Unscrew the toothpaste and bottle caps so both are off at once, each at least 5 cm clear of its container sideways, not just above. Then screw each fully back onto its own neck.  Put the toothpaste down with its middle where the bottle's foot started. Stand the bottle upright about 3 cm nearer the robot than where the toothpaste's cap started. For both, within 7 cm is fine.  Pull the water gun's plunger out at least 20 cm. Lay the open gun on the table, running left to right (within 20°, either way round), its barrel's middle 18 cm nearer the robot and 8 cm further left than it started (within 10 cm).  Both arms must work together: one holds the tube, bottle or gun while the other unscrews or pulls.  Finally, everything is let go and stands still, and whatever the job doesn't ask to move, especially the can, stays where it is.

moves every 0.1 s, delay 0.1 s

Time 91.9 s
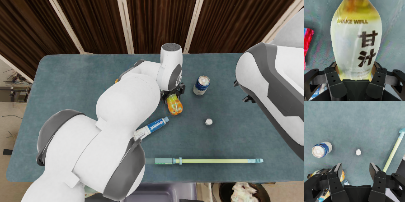C568 R579646316500600500532500405054e562554201 L524715337509597476594500534059e470594259

L496460497505512499490
L493461495507517500490
L490465492509521500490
R496499501500501500500 L487470491511524500490
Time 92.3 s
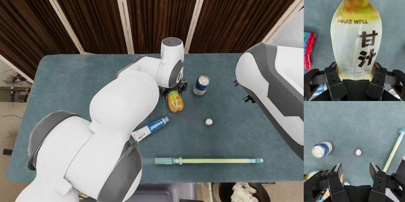C568 R579646316500600500532500405054e562554201 L525707338510597480597495523059e469590257

R492498501 L486474491513525500490
R483496503500503499500 L484477491514526500490
R474494504500504499500 L483477490514526499490
R464491506500506499500 L482477490514527499490
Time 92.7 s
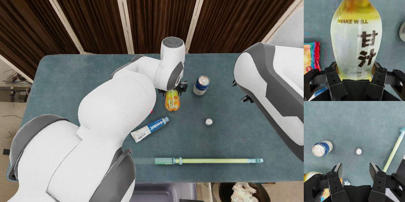C568 R577646317499600500532500405054e562554201 L523701338509599488600491498059e466584253

R457488507500507499500 L481476490514527499490
R454485508500507499500 L480476491514527499490
R454483507500508499500 L479477491513526498490
R455482506499508500500 L479477492513526498490
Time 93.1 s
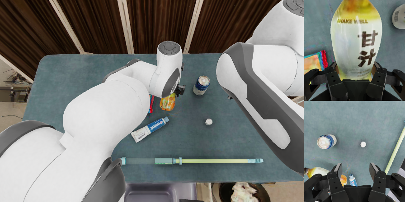C568 R565645319500600501527501404054e560554202 L520697337510600498595490471059e463577248

R455482505499508500500 L478478492514526498490
R456482504498508499500 L478479492514526498490
R456483504497508499500 L479479491514527498490
R455484505497509499500 L479480491514526497490
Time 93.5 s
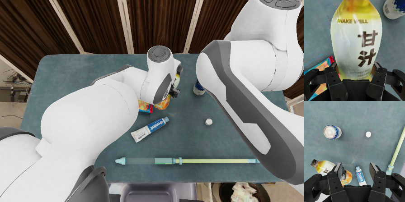C568 R551641321499600503522503402054e558554202 L515694337514599507584492447059e458572245

R455485506497509499500 L480480491514525496490
R455486507496509499500 L480480491513522492490
R456486507496508499500 L481480491512521488490
R456486508496508499500 L481481491511519484490
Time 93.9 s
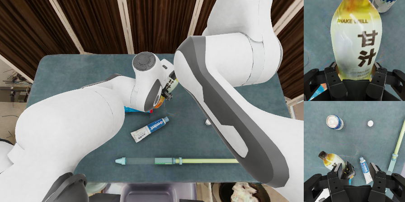C568 R537637323499600503516503401054e556554204 L510692336523596515568495427059e452568242

R456486508497508499500 L480481492511517482490
R455487508497509498500 L480482493511516481490
R455487508497509498500 L480483493511516480490
R454487508496509498500 L482483494510516480490
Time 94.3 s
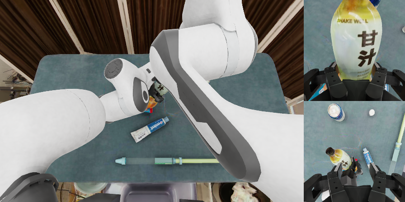C568 R524634325498600503510503401054e553555207 L505689335545588517553489416059e443566241

R455488508496508498500 L484484494510516480490
R455489509497508499500 L486483494509517479490
R455490509497509499500 L488483495509517478490
R455491509497509499500 L489485495508517477490
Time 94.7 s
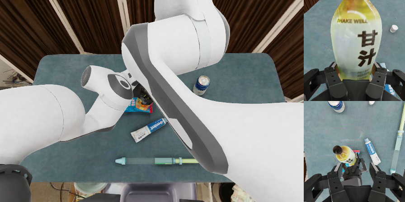C568 R510632327499600503504503400054e550556212 L499687334564575516537488408059e434565241

R455493508497509498500 L490487496508517477490
R468494506497507498500 L496490498506512483490
R471498506497506498500 L497492500505511483490
R476501506497506498500 L500492501505511483490
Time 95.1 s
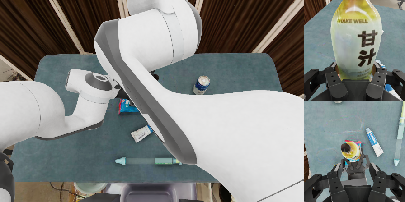C568 R497631329498600503498503400054e546558217 L493686331579561511521490403059e427566243

R478502505497506498500 L501491502504510483490
R480503504497506498500 L498492505504510483490
R483504503497505497500 L496494505504510484490
R486503502497505497500 L496495505504510485490
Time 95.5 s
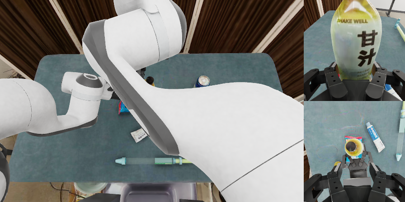C568 R490633330498600502495502400054e544560221 L492685330587549506510493401059e422569246

R489502502498505497500 L496496504503509487490
R493500501498504497500 L498496503502508490490
R496500501498503497500 L498496502502509490490
R497501501499503497500 L497496500502510488490
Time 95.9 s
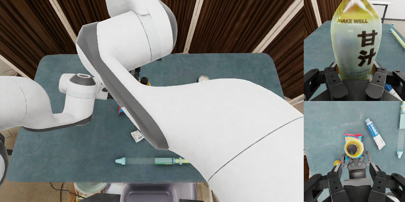C568 R487635331498600501493501400054e542561223 L490685331592539502504496400059e417573250

R498501501499503497500 L496496500502510488490
R498500500499503497500 L494498500502509489490
R499498501499503498500 L494499500501508490490
R499497501499503498500 L497498500501507492490
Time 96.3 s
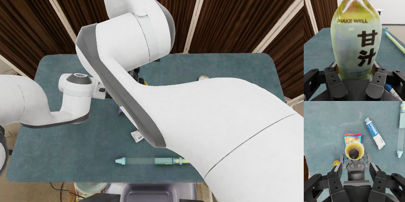C568 R486637331498600500492500400054e542561224 L488685331595531498498499400059e414577253

R500496501500502498500 L499496500500506494490
R500496501500502498500 L501495500499505496490
R500496501499502498500 L501495499499504497490
R502498501 L501495498499504498490
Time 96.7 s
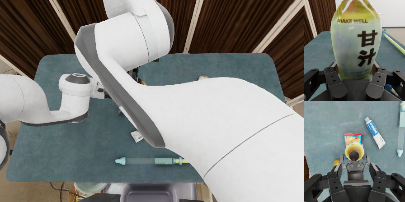C568 R485636331498600500491500400054e542562224 L488686331596528496496501400059e412579255

R503499501 L501495497499504498490
R503500501 L500496498499503498490
R503500500 L500498499
hold
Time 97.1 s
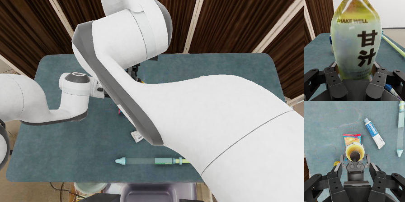C568 R485636331500600500490500401054e541562225 L488685331596526493493501400059e412579256

hold
hold
hold
hold
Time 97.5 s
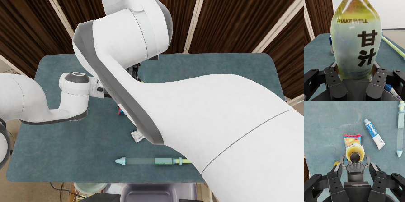C568 R486636331500600499490499401054e541562225 L488685331596525493492500400059e411580256

hold
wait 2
R500511501
R500522502
R500533502
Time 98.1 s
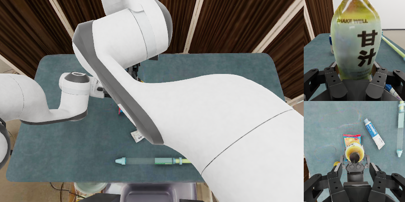C568 R486636331500600499490499401054e541562225 L488685331596525493493500400059e411580256

R499541503
R499545504
R499545503
R499536502
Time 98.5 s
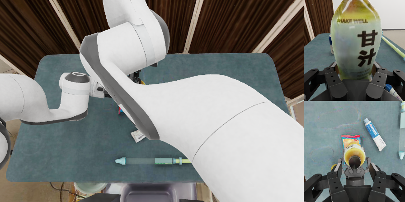C568 R486646331501600497490497401054e540563227 L488685331596525493492500400059e411580256

R500527502
R500515502503500501500
R500508502503500501500
R500504502503500501500
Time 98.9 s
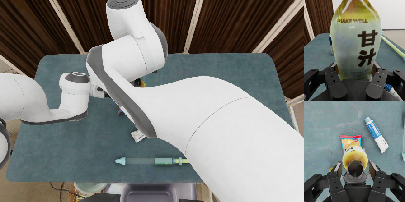C568 R486654331501600497490497401054e540564229 L488685331596525493492500400059e411580256

R499503502503500501500
R499503501503500502500
R499503501503500502500
R500503500502500501460
R501502498501500501460
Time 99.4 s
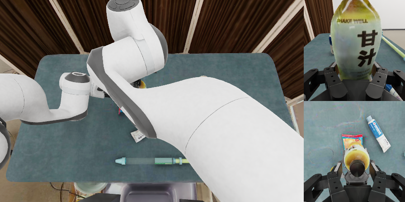C568 R485654332500600499490499400053e540564229 L488685331596525493492500400059e411580256

R502500498501500500460
R502498498500500500460
R502498499500500500467
R502499500500500500470
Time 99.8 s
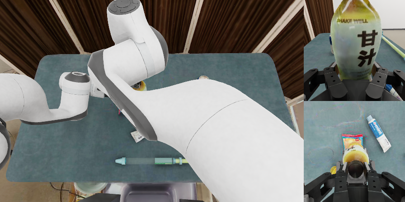C568 R485655332500600500490500400030e540564228 L488685331596526493493500400059e411580256

R501499500500500500470
R501499500500500500470
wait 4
R501499500500486500490
R501499500500472500490
R501499500500450500490
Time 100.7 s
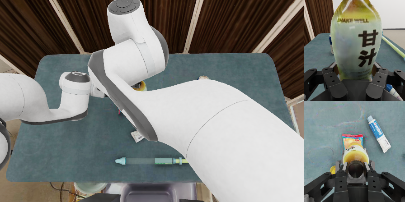C568 R485655331500600500496500400030e540564228 L488684331596526493492500400059e412580256

R501500501500434500490
R502500500500426500490
R500500500500442500490
R500499499500440499490
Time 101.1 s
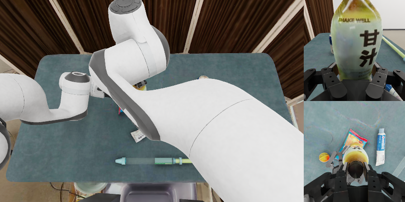C568 R485654332499600500551500414030e541564228 L488685331596526493493499400059e412580256

R501499500500436499490
R501498500500429499490
R501498500500436499490
R501499500500445499490
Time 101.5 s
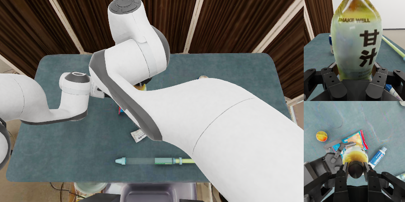C568 R485654332499600500593501462029e542564228 L488685330596526492492500400058e412580256

R502496500499465499490
R502493500499480499490
R503483500499490499490
R503475500499494499490
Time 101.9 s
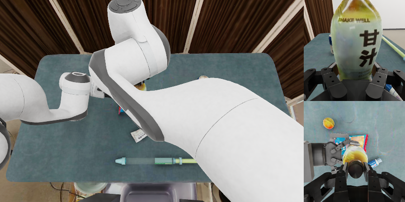C568 R485653332499600501600501497029e543563228 L488685330596526492492500400058e412580256

R509468498498497499490
R513465497498498499490
R522472494498498499490
R528480491497498500490
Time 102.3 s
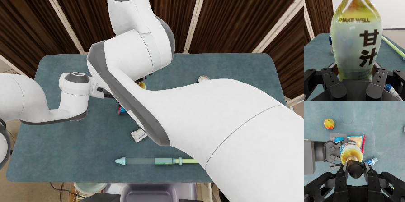C568 R488645331499600502600501499029e544562225 L488685330596526493492500400058e411580256

R535490488497498500490
R540498484497498500490
R529502484496498501490
R526503483497499502490
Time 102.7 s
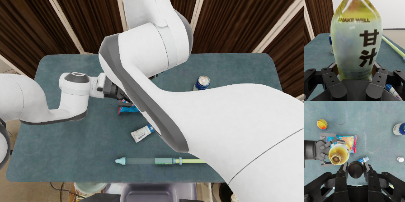C568 R499640330501600502600499499029e547559220 L488685330596526493492500400058e411580256

R522503484497499502490
R520503486498499502490
R513502490498499503490
R511501492499499503490
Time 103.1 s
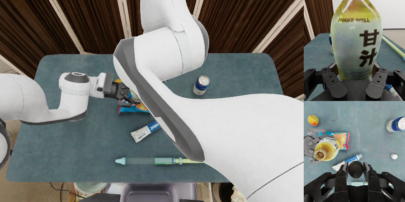C568 R508641327503600501600497499029e549558216 L488685330596526493492500400058e411580256

R509501493499499504490
R508502494499498504490
R506502495499498504490
R505502496500499503490
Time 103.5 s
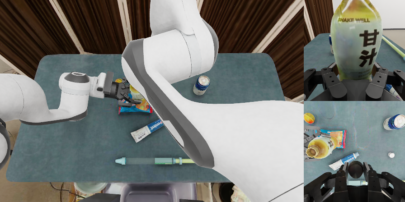C568 R512641325503600500600497500029e550557213 L488685330596526493492500400058e411580256

R502501498500499503490
R502501498500499503490
R502501498500499503490
R503501498499499503490
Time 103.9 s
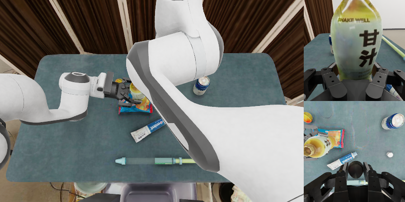C568 R515642324503600500600497499029e550556212 L488685330596526493492500400058e411580256

R501501499499499503490
R498501499499499503490
R496501500499499504490
R495500500500498504490
